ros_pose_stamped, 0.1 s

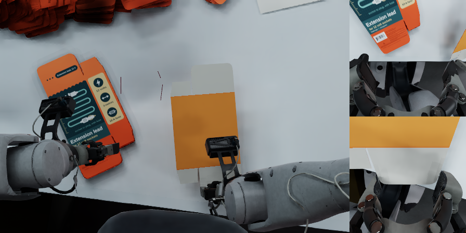R 259 -104 67, 12 18 -98, 24 -96 -15, 92. L 298 190 164, 25 -25 -93, 21 -93 31, 111. Camera 193 -2 1316, 17 2 -98, 13 -99 0
right_pose: {position: {x: 0.2594, y: -0.1037, z: 0.0674}, orientation: {x: -0.987, y: -0.117, z: -0.073, w: 0.084}}
right_gripper: {position: 0.0919}
left_pose: {position: {x: 0.2983, y: 0.1901, z: 0.1639}, orientation: {x: 0.975, y: 0.125, z: 0.111, w: 0.144}}
left_gripper: {position: 0.1113}

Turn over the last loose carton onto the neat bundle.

right_pose: {position: {x: 0.2643, y: -0.0919, z: 0.0875}, orientation: {x: -0.962, y: -0.175, z: -0.132, w: 0.161}}
right_gripper: {position: 0.0821}
left_pose: {position: {x: 0.3079, y: 0.1948, z: 0.2045}, orientation: {x: 0.960, y: 0.040, z: 0.175, w: 0.215}}
left_gripper: {position: 0.1124}
